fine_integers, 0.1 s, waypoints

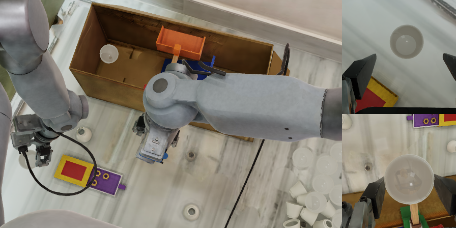R 318 96 276, -3 15 -99, 4 99 15, 59. L 224 434 81, -29 41 -87, 81 59 0, 83. Camera 110 -14 1211, 29 9 -95, 30 -95 0
31839,9605,27598,-530,-31007,-2348,5873,22418,43437,8095,-12089,-23637,-3248,8287

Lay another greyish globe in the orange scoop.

35654,9815,29629,371,-31660,-2427,5390,22431,43444,8078,-12065,-23768,-3212,8430
